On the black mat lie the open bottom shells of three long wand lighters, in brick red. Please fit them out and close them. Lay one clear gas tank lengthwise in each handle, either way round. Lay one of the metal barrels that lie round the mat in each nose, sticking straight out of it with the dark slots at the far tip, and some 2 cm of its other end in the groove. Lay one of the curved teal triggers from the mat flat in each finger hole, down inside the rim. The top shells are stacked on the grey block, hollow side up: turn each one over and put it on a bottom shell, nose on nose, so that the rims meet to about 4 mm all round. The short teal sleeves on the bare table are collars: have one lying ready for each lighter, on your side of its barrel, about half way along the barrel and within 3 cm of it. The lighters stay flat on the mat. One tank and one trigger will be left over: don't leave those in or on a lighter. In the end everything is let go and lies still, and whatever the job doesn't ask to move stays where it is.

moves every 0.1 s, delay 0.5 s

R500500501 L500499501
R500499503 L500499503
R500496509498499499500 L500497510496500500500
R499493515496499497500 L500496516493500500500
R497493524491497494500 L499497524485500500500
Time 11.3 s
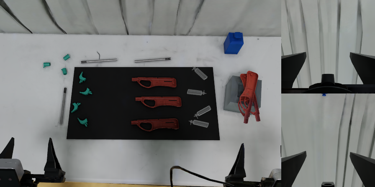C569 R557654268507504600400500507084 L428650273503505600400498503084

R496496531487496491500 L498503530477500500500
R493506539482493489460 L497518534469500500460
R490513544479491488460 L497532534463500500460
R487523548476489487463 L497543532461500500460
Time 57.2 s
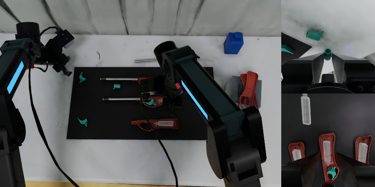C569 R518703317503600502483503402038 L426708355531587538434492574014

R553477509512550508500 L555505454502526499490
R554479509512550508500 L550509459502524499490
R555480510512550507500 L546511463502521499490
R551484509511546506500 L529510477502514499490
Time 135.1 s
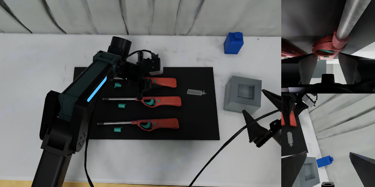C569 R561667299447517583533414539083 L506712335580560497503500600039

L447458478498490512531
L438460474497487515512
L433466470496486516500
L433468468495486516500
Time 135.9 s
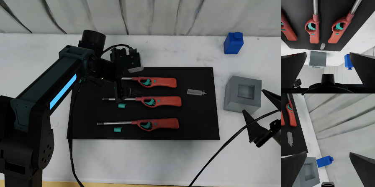C569 R561667299447517583533414539083 L485689325570571506489503599083

L435480465495488515500
L440486467495489514500
L461496477496494510500
L478503486497497506500
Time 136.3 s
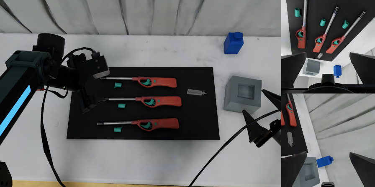C569 R561667299447517583533414539083 L458676314552584514468504595083

L492505493
L498502497
hold
hold
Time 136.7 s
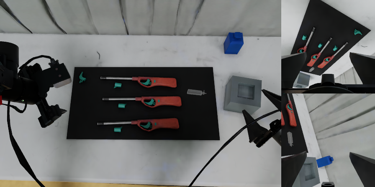C569 R561667299447517583533414539083 L434668303534593517452501588083

hold
hold
hold
hold
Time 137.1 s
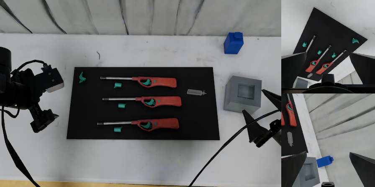C569 R561667299447517583533414539083 L430669301530594516451501587083

hold
hold
hold
hold
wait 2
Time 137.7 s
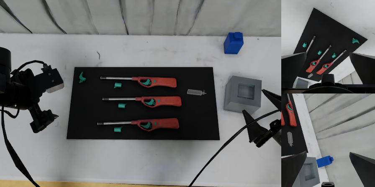C569 R561667299447517583533414539083 L430669301530594516451501587083

done
